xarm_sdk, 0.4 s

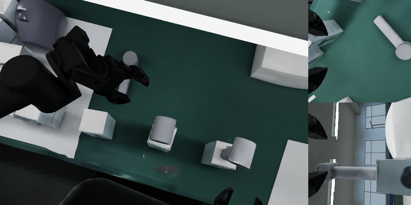R 134 -222 279, 97 -10 21, 10 99 0, 62. L 328 114 241, 9 -46 -88, 74 -56 37, 62. Camera 159 12 964, 20 6 -98, 27 -96 0
right.set_servo_cartesian([134.3, -222.0, 279.4, 0.6, 78.1, -5.3])
right.set_gripper_position(505)
left.set_servo_cartesian([328.3, 113.9, 241.0, 157.2, 16.8, 45.8])
left.set_gripper_position(503)

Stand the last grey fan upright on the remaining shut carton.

right.set_servo_cartesian([134.3, -222.0, 279.4, 0.8, 78.1, -5.1])
right.set_gripper_position(514)
left.set_servo_cartesian([341.1, 122.1, 227.4, 157.7, 13.1, 41.7])
left.set_gripper_position(508)
